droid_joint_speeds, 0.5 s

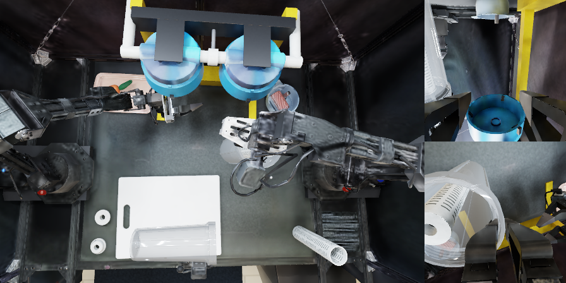R joints -13 -5 1 -1 82 -88, 84 -100 273, 6 19 -98, 24 95 20, 8. L joints 41 19 37 38 -63 160, 235 7 180, 13 -99 0, 99 13 0, 60. Camera -7 0 856, 14 -5 -99, -1 -100 5

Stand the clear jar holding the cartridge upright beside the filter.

[0.00, 0.20, -0.21, 0.00, 0.12, -0.01, 1.00, 0.00, 0.01, 0.00, 0.00, 0.00, 0.00, 0.00]
